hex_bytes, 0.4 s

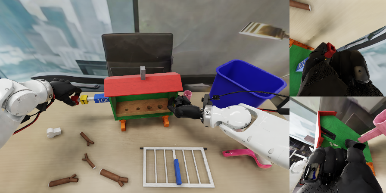R 135 453 419, -10 25 96, 99 0 11, 5, tips -12 -145 197, -11 -152 190, -21 -125 110, -6 -125 109, 8 -117 98. L -321 459 414, 27 96 1, -10 1 99, 26, tips -14 124 206, -4 159 198, -19 123 108, -9 124 94, 8 116 92. Camera 612, 0 72 69, 100 0 0

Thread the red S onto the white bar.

800800800800800800FFF8008008008008008008008008008008008008008008007BF7FF819800800800FFF800800800800800800800800800800800800800800800
